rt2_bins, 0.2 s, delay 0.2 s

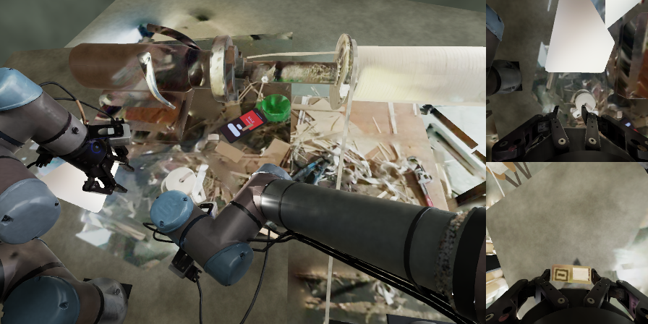R 165 107 15, -7 -16 -98, 41 89 -18, 88. L 292 340 189, 0 -17 -98, 100 -2 0, 51. Camera 56 -22 759, 47 12 -87, 12 -99 -7

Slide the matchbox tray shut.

0 128 128 126 138 124 128 0 128 128 128 128 128 128 106
